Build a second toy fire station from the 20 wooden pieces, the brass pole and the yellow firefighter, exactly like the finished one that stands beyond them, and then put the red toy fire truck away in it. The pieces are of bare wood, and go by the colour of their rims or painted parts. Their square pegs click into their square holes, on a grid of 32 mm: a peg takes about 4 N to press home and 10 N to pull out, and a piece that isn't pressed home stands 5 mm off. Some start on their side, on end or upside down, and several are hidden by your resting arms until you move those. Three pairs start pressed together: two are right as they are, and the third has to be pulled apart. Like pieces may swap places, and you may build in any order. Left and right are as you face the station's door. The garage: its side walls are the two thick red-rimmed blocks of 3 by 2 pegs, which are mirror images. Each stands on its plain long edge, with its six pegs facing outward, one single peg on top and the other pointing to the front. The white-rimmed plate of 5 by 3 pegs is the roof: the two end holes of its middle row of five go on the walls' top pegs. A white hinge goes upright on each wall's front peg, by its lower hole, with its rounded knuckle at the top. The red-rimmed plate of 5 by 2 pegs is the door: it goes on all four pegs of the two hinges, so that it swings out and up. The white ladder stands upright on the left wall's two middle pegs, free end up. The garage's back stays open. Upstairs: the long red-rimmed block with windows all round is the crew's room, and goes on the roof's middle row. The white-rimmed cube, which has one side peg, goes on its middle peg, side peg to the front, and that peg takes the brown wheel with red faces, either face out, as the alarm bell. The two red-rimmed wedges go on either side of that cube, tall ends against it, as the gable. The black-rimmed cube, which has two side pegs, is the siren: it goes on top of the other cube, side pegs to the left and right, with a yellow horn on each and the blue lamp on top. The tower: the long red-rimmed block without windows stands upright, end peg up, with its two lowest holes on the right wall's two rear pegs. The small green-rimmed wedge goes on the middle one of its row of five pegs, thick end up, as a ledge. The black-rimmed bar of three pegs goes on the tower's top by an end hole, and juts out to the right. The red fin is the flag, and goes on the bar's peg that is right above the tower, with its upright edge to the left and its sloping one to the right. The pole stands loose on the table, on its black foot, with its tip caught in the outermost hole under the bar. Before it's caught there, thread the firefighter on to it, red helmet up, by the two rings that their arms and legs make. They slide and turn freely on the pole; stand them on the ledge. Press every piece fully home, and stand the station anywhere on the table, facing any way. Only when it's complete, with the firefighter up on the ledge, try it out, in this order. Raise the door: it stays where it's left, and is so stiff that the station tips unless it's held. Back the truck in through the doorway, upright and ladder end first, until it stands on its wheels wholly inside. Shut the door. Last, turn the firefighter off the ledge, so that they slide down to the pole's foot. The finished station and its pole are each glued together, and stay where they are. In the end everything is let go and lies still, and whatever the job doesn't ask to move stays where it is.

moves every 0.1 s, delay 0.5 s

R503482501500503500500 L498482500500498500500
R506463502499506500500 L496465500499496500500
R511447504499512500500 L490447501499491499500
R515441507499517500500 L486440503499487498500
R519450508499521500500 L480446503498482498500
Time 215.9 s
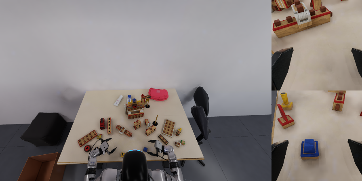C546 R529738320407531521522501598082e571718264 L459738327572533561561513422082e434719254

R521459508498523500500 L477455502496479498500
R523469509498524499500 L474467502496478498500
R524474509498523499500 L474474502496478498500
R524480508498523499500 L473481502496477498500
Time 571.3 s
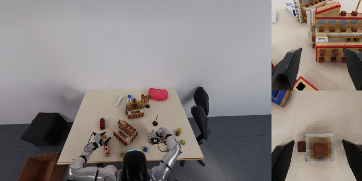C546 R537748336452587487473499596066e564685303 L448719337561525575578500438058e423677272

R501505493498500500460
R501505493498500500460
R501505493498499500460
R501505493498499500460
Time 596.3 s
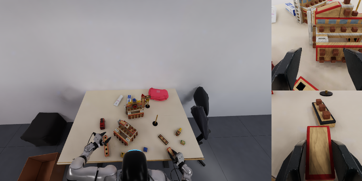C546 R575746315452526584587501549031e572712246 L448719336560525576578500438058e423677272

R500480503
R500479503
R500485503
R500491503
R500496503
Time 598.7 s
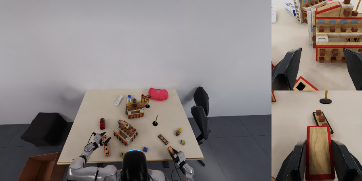C546 R575739315452526584587501549031e573707243 L448719336560525576578500438058e423677272

R465499522496496508490
R464500522496496508490
R462499520496495506490
R462498519497494505490
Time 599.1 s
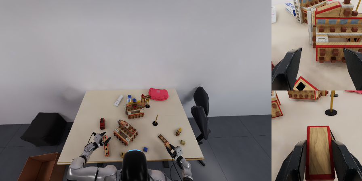C546 R569731321449523583586507551031e576703244 L448719336560525576578500438058e423677272

R462498517497493504490
R462496516497493503490
R461494515497493502490
R461493515498493501490
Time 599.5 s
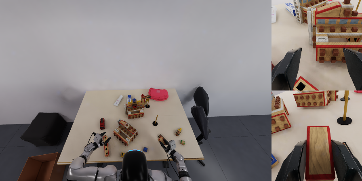C546 R555729331442519579581519555031e577705252 L448719336560525576578500438058e423677272

R461491513499493500490
R461490511499493500490
R461487511499493499490
R461486509500493498490
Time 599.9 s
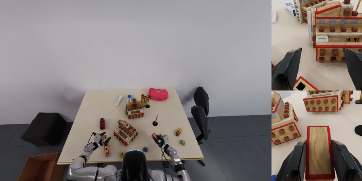C546 R542726338435518574576523561031e577708260 L448719336560525576578500438058e423677272

R461485507501493496490
R461484506501493496490
R455478505504492494490
R449474504505492491490
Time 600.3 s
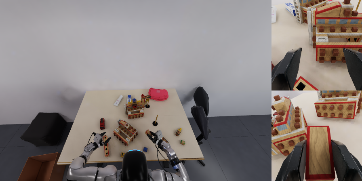C546 R531723342430518569572523566031e576710268 L448719336560525576578500438058e423677272

R451480502506493490490
R460491501505495491490
R471500501504497493490
R477498502506498494490
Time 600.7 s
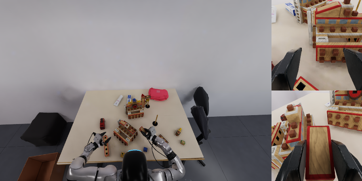C546 R516715346425520563566519573031e573710281 L448719336560525576578500438058e423677272

R485496503505500495490
R490501504504500497490
R493504504503500498490
R495505504504500499490
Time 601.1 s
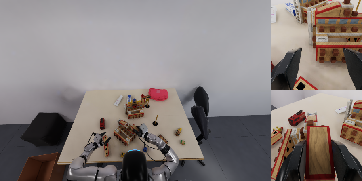C546 R500709347422523558561509579031e567709293 L448719336560525576578500438058e423677272

R495503503504500500490
R495502503504499500490
R494501503503499500490
R494502504503499500490
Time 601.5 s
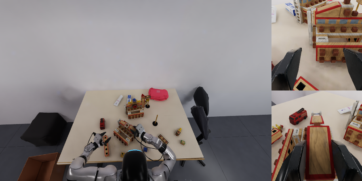C546 R495710347423526558561504579031e564709296 L448719336560525576578500438058e423677272

R495500503503500500490
R496497503504500500490
R497496502503500500490
R496495501
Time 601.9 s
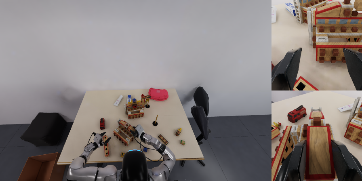C546 R495714347423526558561503579031e563711295 L448719336560525576578500438058e423677272

R497496501
R497496501
R497495501
R497496501
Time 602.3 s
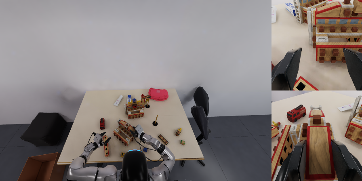C546 R494715348423526558561503579031e562712295 L448719336560525576578500438058e423677272

R497496501
R497496501
R497496501
R497496501
R497496501
R498496501
R499497501
R499498500
R499498500
R499498501
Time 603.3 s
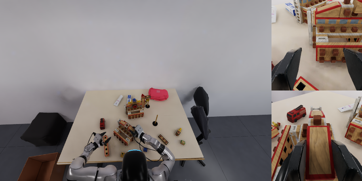C546 R494715348423525558561502579031e562712295 L448719336560525576578500438058e423677272

R499498500
R499498500
R499497500
R499497500
R499497500
R499497500
R499497500
R499498500
R499498500
R498497502502500500490
R497497503503501501490
R497498503
R498499503
hold
R500501501
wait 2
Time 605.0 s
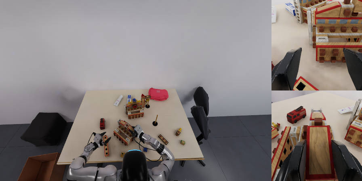C546 R493714348423524559561500580031e561712296 L448719336560525576578500438058e423677272

hold
hold
R500501500
R500502500
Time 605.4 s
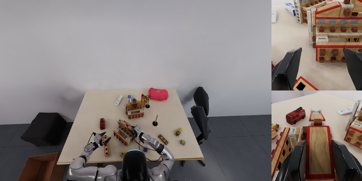C546 R492714349423523560561500579031e561712296 L448719336560525576578500438058e423677272

R500504500499500500490
R500505500
R500506500499500499490
R500507500
R500507499
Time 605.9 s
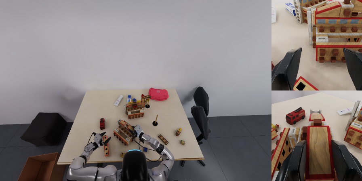C546 R492714349423523560561500579031e561713295 L448719336560525576578500438058e423677272

R500503500
hold
hold
hold
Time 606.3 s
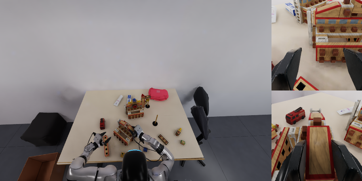C546 R492715349423523560561500579031e561713295 L448719336560525576578500438058e423677272

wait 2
R501506499498500499490
R501511499497500498490
R502515498496500497490
R502519498495500496490
R503523497494500495490
R504526497493500494490
R505529497492501493490
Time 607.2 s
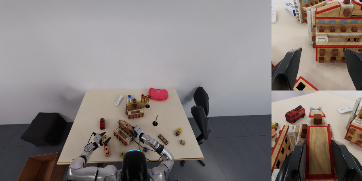C546 R492716349423523559561500579031e561713295 L448719336560525576578500438058e423677272

R506531497492501493490
R506528497492501493490
R506527496492501493490
R504515498495501496490
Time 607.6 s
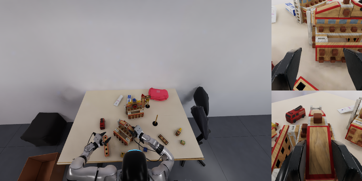C546 R492717349423523559561500579031e561713295 L448719336560525576578500438058e423677272

R502503499499501499490
R502498499500501500490
R501496499500500500490
R501497499
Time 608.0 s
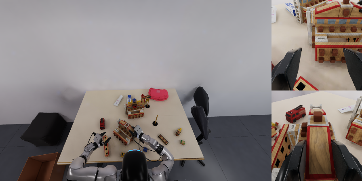C546 R492718349422523559561501580031e561714295 L448719336560525576578500438058e423677272

hold
hold
hold
L499500509496502503500
L498500518493504506500
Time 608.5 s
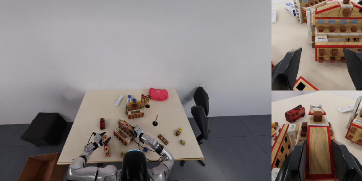C546 R492718349423523559561500579031e561714295 L448719336560525576578500438058e423677272

L495507519488506510505
L491516514484506513505
L486521507482505515507
L482522504482504515505
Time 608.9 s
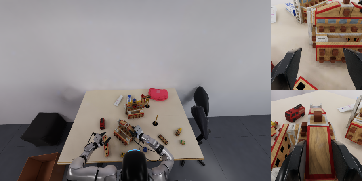C546 R492718349423524559561500579031e561714295 L448719337561526575578500437058e423677272

L478521500483503515507
L475520499483502515505
L471517497482500515506
L470515497482498515500
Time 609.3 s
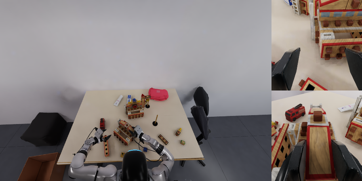C546 R492718349423524559561500579031e561713295 L447721342562539568574499433063e424678275

L466511495482495515505
L465510493482494515500
L463507491482492515500
L463505490483491514500
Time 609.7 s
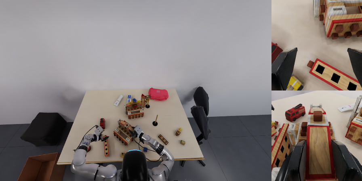C546 R492718349423524559561501579031e561713295 L441729342557563553570497429071e424679279

L464501489484489513500
L463499488484487513500
L465496487485485512500
L465494486485484512500
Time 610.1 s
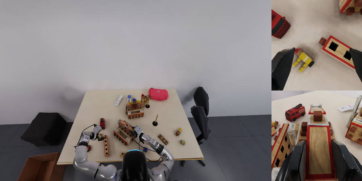C546 R492718349423524559561501579031e561713295 L431733341543581539573494432077e426679284

L468493484486482511500
L471493483487481510500
L473494480488480509500
L476495478489480508500
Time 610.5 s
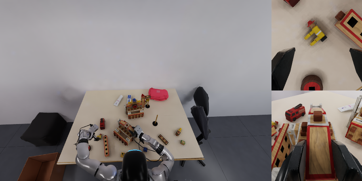C546 R492718349423524559561501579031e561713295 L418734337525594524582493444077e428679289

L481501477491481507500
L486506478493484506500
L489508481495487505500
L494506488497492503500
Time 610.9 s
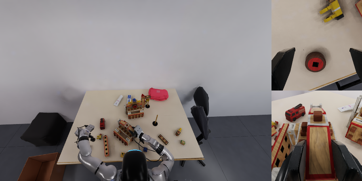C546 R492718349423524559561501579031e561713295 L409732331511599512593494463077e430679292

L497506492499496502500
L498507494499498501500
L499507494
L499507496500498501500
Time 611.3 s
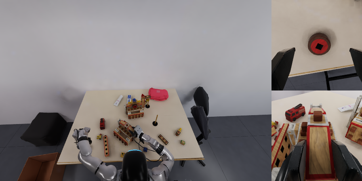C546 R492718349423524559561501579031e561713295 L403733324502600503599498483077e430679292

L500507497
L499506496
L499506496499498501500
L498504497
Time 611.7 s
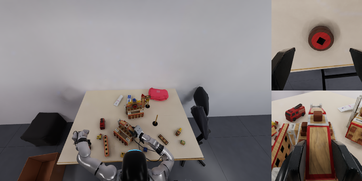C546 R492718349423524559561501579031e561713295 L402736320501600500599500489077e428679290

L499502499
hold
hold
hold
